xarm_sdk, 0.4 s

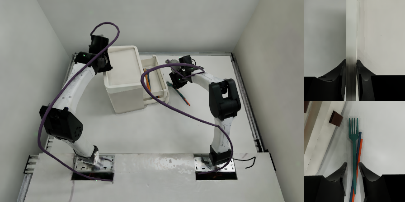R 452 -134 57, 42 35 -83, 64 -77 0, 17. L 415 254 262, 69 18 -70, 26 -97 0, 15. Camera -175 12 950, 50 0 -87, 1 -100 0
right.set_servo_cartesian([452.1, -133.6, 56.6, -179.9, -33.5, 39.5])
right.set_gripper_position(160)
left.set_servo_cartesian([414.9, 254.1, 262.1, -179.8, -45.5, 14.6])
left.set_gripper_position(145)

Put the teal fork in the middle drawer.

right.set_servo_cartesian([454.8, -132.5, 39.1, -179.4, -33.2, 39.3])
right.set_gripper_position(155)
left.set_servo_cartesian([415.9, 253.9, 256.3, -179.6, -44.1, 14.5])
left.set_gripper_position(0)
